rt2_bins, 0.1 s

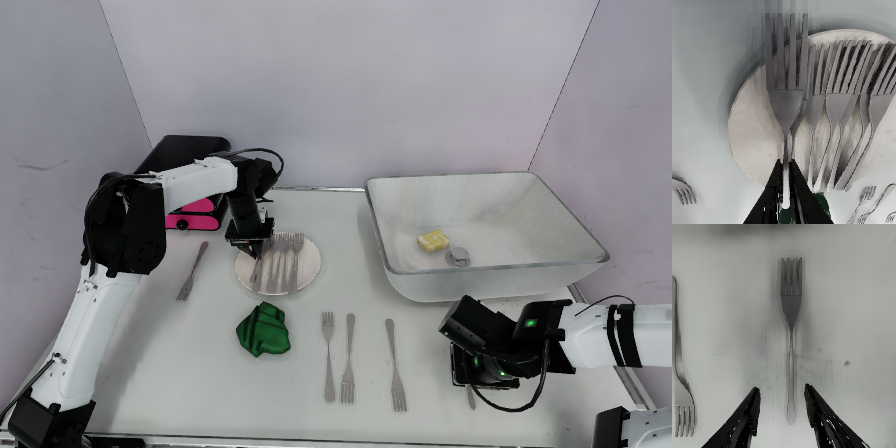R 165 -240 36, 36 2 -93, -3 -100 -3, 42. L 436 197 43, 0 -8 -100, 0 -100 8, 5. Camera -166 4 677, 75 1 -66, 3 -100 2

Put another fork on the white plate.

0 128 128 126 128 128 128 137 128 128 128 128 128 128 255
